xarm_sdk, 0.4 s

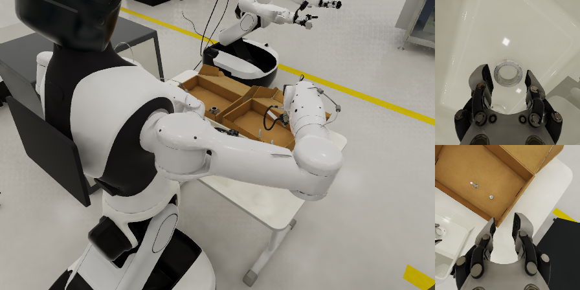R 528 -288 175, 46 25 -85, 47 -88 0, 33. L 327 -85 18, 17 -30 -94, -86 -50 0, 64. Camera -307 -582 879, 57 44 -69, 61 -79 0
right.set_servo_cartesian([527.9, -288.1, 174.6, -179.9, -31.9, 28.2])
right.set_gripper_position(221)
left.set_servo_cartesian([326.8, -84.9, 18.1, 179.9, -20.0, -59.8])
left.set_gripper_position(430)

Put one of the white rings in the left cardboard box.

right.set_servo_cartesian([527.8, -288.0, 174.4, -179.9, -31.8, 28.1])
right.set_gripper_position(231)
left.set_servo_cartesian([326.7, -84.9, 18.1, 179.9, -20.0, -60.3])
left.set_gripper_position(165)
